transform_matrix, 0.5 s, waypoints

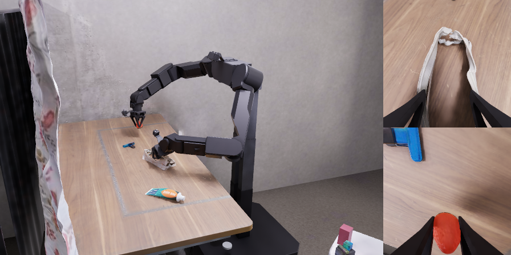R 567 -335 86, 4 13 -99, 37 -92 -11, 32. L 542 60 47, 23 -66 -72, -92 -39 7, 60. Base. Camera 950 1653 799, -33 -88 -34, -94 35 0
right matrix: 0.928 0.372 0.036 0.567 0.365 -0.922 0.129 -0.335 0.081 -0.107 -0.991 0.086; gripper: 0.032
left matrix: 0.325 -0.918 0.225 0.542 -0.644 -0.390 -0.658 0.060 0.692 0.069 -0.718 0.047; gripper: 0.060
base: 0.000 0.000 0.000

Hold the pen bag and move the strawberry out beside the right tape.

right matrix: 0.926 0.373 0.052 0.567 0.364 -0.921 0.137 -0.386 0.099 -0.108 -0.989 0.073; gripper: 0.028
left matrix: 0.326 -0.918 0.226 0.542 -0.644 -0.390 -0.658 0.059 0.692 0.069 -0.718 0.047; gripper: 0.061
